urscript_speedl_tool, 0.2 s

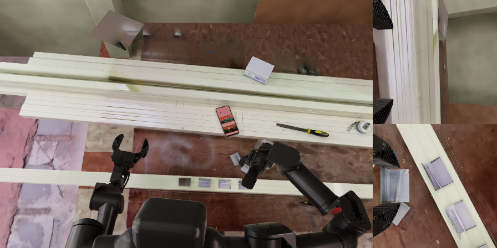R 295 1201 262, 0 100 4, -87 -1 49, 57. L -239 1168 408, 20 26 94, 98 -1 -20, 105. Camera 1298, 0 93 37, 100 0 0

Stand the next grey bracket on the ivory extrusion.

speedl(in_tool([0.067, -0.226, -0.002, -0.08, 0.03, -1.46]), a=5) # right
rq_move(217) # right
speedl(in_tool([0.000, 0.000, 0.000, 0.00, 0.00, 0.00]), a=5) # left
rq_move(0) # left
